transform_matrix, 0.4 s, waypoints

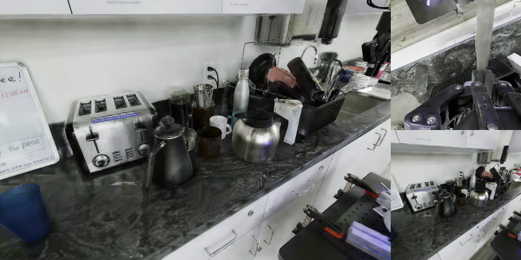R 279 -151 433, 3 3 -100, 40 92 4, 11. Camera 54 634 583, 75 -44 -50, -52 -85 -3
matrix: -0.917 0.398 0.028 0.279 0.399 0.917 0.028 -0.151 -0.015 0.037 -0.999 0.433; gripper: 0.011

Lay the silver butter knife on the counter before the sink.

matrix: -0.606 0.795 0.002 0.293 0.795 0.606 0.003 -0.323 0.002 0.003 -1.000 0.385; gripper: 0.000
